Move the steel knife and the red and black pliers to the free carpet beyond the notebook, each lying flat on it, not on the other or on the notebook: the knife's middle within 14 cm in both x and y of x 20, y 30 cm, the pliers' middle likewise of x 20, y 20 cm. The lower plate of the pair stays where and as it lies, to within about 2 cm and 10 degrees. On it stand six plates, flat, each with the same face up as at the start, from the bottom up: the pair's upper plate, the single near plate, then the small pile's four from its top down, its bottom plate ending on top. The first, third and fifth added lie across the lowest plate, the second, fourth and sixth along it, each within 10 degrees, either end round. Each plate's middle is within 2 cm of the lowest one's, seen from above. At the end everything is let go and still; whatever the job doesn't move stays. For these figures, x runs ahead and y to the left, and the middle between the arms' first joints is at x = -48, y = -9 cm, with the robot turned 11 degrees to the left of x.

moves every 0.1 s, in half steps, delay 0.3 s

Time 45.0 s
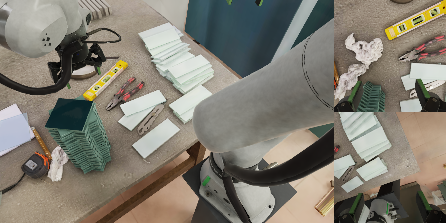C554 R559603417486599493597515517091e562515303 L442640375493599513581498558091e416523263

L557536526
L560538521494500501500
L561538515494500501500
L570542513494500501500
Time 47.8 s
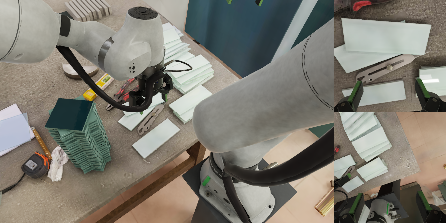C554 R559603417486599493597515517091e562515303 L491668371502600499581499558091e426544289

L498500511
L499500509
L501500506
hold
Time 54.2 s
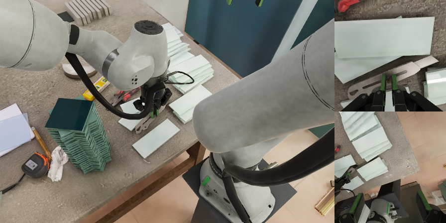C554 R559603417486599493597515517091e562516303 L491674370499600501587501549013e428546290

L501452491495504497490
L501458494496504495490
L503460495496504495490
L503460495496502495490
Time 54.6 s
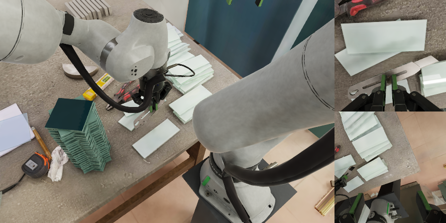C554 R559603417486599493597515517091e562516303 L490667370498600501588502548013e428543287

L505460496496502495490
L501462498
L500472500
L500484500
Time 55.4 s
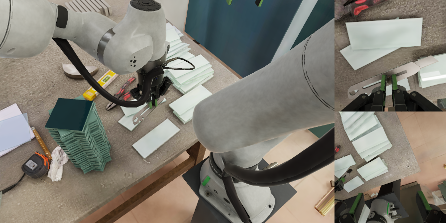C554 R559603417486599493597515517091e562516303 L490661370499600500588501547013e427540285

L501506503
L502504504
L501504506
L502504504
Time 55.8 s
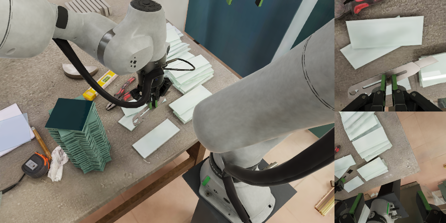C554 R559603417486599493597515517091e562516303 L490662369499600499588501547013e426540285

L502504504
L502504504
L496504510e498504503
L478506519e494506506
L451508537499502497490e485510509
L417512557e475514513
L382514575498502496490e465520518
L353516587e457526523
L326520594498504496490e451532526
L302522593496506495490e445538527
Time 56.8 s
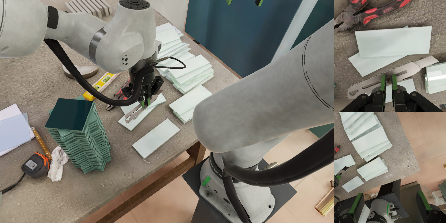C554 R559603417486599493597515517091e562516303 L481663373499600498589501546013e424540286

L279524589496506495490e441540527
L260524579498506496490e436544523
L243524563497508498490e432546521
L232522547497510498490e430546518
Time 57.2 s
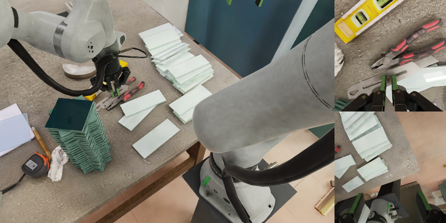C554 R559603417486599493597515517091e562516303 L447666387502600497589500545013e415544288

L227518530498510499490e429546512
L225514514500512500490e428546509
L228512497500512500490e430546506
L238508482500514500490e432546503
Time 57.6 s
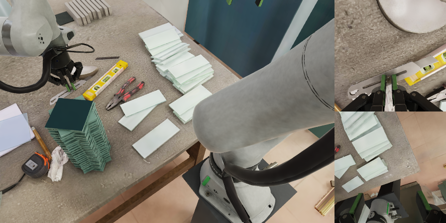C554 R559603417486599493597515517091e562516303 L409669394503600497591499542013e405548289

L250504469502514501490e436546500
L269502459501514503490e441544496
L291500454501514503490e447542495
L315496453500514504490e451540495
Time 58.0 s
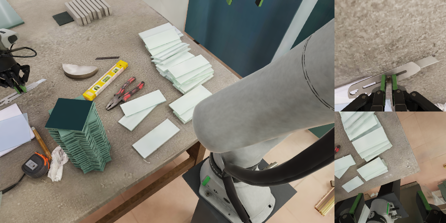C554 R559603417486599493597515517091e562516303 L365671391503600498593498536013e393553288

L343496456500514504490e458536495
L372494463500512504490e466532498
L407496472499510502490e477528500
L440496486499506502490e486524503
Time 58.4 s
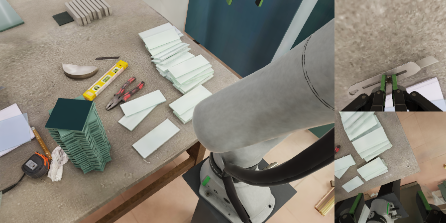C554 R559603417486599493597515517091e562516303 L330670381501600500595499530013e384557286

L471498498e496518507
L491498506
L499498509
L499498509
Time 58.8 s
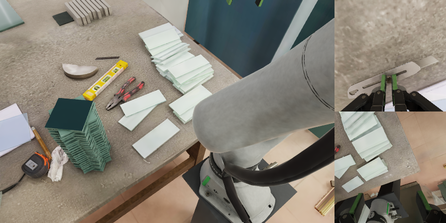C554 R559603417486599493597515517091e562516303 L315670375500600501596500526013e379559284

L499498509
L500498507
L500498507
L500500504
hold
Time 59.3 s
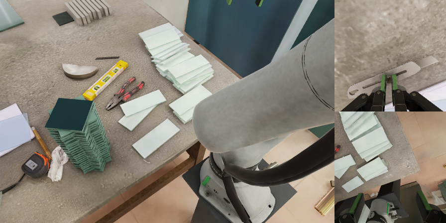C554 R559603417486599493597515517091e562516303 L315670376500600501597499526013e379560284

hold
L497500498
hold
hold
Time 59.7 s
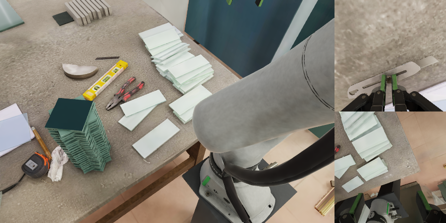C554 R559603417486599493597515517091e562516303 L315670376500600500597500525013e380561285

hold
hold
L501516498
L501530498
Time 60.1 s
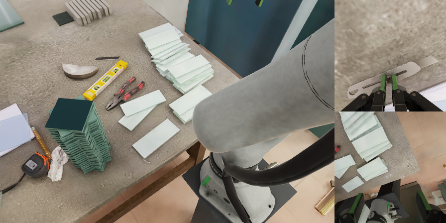C554 R559603417486599493597515517091e562516303 L314670376500600500597500525013e380561285

L501542498
L499548502
L497540505
L495530508
L495518508
L495510508
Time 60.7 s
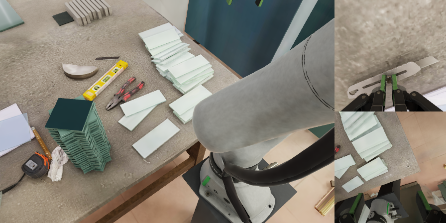C554 R559603417486599493597515517091e562516303 L315676375501600498597500525013e379564286

L495504508
L495502508
L496502507503500502522
L496502507503500502522
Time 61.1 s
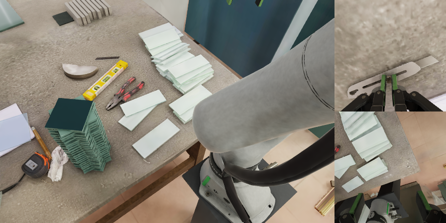C554 R559603417486599493597515517091e562516303 L315678375501600498597500525013e379565287

L496502507502500501522
L497504505502500501513
L498504503
L499504502
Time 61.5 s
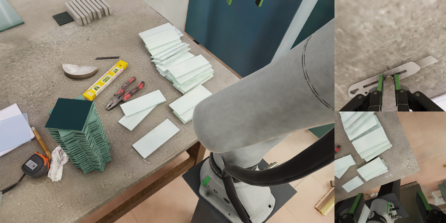C554 R559603417486599493597515517091e562516303 L315678376500600499597500525034e379565287

hold
hold
hold
hold
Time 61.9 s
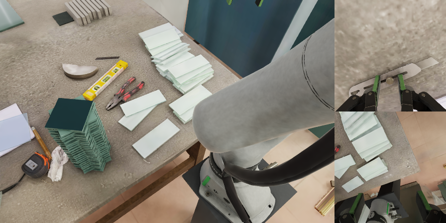C554 R559603417486599493597515517091e562516303 L314679376500600499597500525035e379566287

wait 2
L501482498
L501466498
L512430500500502500493
L527398498498504499493
L559406499497508498494
L588426499497512498500
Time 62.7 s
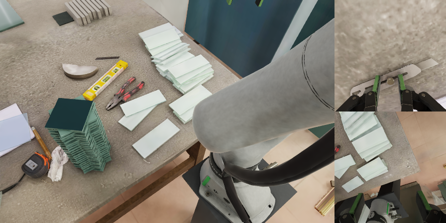C554 R559603417486599493597515517091e562516303 L313676377499600501597501525035e379564287

L608456497495516497500
L591480486494512499500
L589490482496512500500
L588492484497514501500
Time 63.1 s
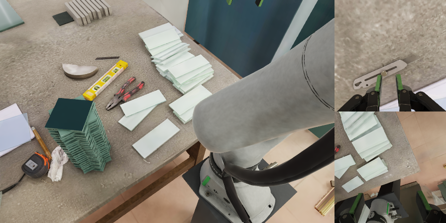C554 R559603417486599493597515517091e562516303 L321665382500600502598500521029e382559286

L596492487496514502500
L581490484496512502500
L582486485495514504500
L584486486495514504500
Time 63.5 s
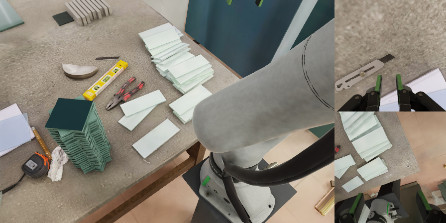C554 R559603417486599493597515517091e562516303 L332665383501600501599499516029e387555286

L593486487497516505500
L573488485497512505500
L576488484496514507500
L579488483496514507500
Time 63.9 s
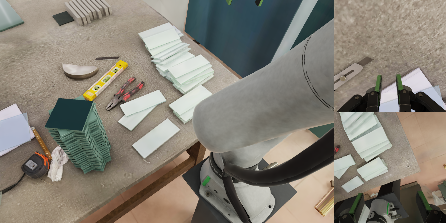C554 R559603417486599493597515517091e562516303 L344665386502600501600498509029e391551286

L588488487496514507500
L573488485496512507500
L575488486497510508500
L577488487497510508500
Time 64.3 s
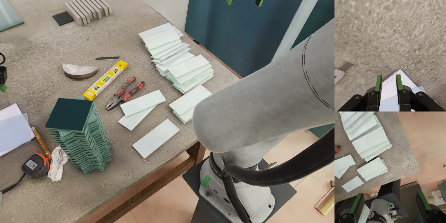C554 R559603417486599493597515517091e562516303 L358665388503600501600497501029e395549286

L586488488499512506500
L572488484496510507500
L573486485497510508500
L575486486497510508500
